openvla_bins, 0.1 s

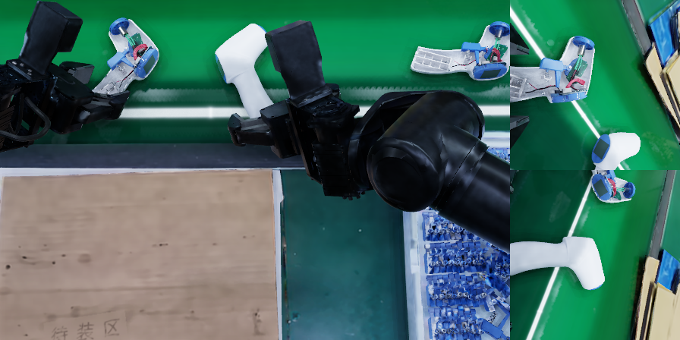R 23 -85 869, -31 -30 90, 91 -36 19, 107. L -210 -115 909, 43 -25 87, 79 57 -23, 61. Camera 841, 1 -33 -94

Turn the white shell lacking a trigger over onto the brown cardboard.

127 128 128 128 128 127 255 127 129 121 128 128 128 150
